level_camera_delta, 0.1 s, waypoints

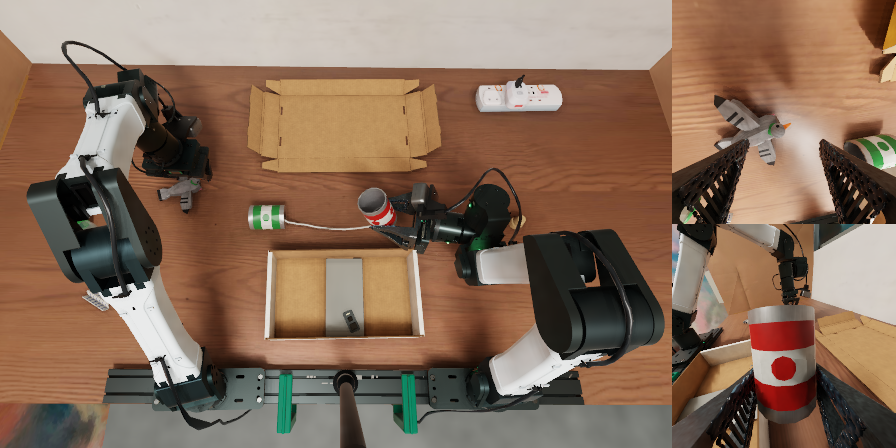R 93 654 241, -98 8 20, 21 7 98, 52. L -298 723 358, 14 99 1, 99 -14 -10, 77. Camera 790, 1 95 32, 100 -1 0

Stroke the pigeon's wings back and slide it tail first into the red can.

R500499500501500500488 L503478502515529493501
